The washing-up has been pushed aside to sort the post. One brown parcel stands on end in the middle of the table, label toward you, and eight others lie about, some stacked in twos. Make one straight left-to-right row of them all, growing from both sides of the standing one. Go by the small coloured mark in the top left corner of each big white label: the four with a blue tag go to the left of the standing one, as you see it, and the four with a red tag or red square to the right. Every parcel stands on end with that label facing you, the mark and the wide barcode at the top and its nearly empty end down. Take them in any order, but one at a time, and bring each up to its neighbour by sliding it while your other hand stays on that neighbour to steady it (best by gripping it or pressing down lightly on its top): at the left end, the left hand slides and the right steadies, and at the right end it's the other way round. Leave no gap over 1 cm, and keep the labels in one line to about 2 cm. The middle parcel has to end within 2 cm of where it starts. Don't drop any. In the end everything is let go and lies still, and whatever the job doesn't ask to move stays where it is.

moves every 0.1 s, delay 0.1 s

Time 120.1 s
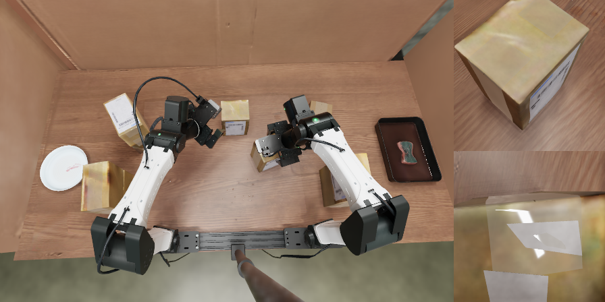C571 R538694316469594512473479594093 L488681335556566551568499427093

hold
hold
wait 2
R499498502502499501500
R498498505503499501500
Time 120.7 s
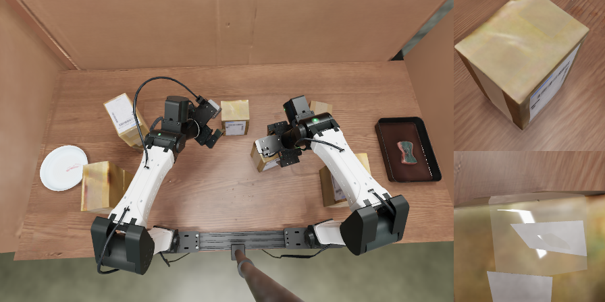C571 R538695316469594512473479594093 L488681335556566551568499427093

R497497507504499500500
R497497508505499500500
R498497507504499500500
R500499504
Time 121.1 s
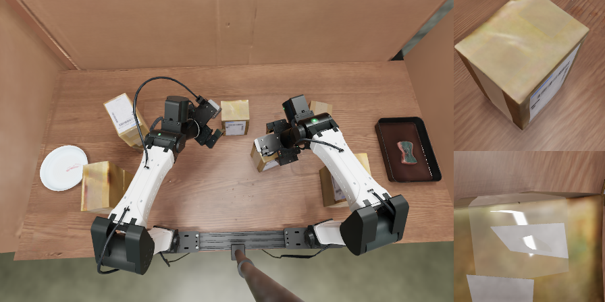C571 R537694318469594516472475593093 L488681335556566551568499427093

R501499502
R500502502
R500505501
R499507501
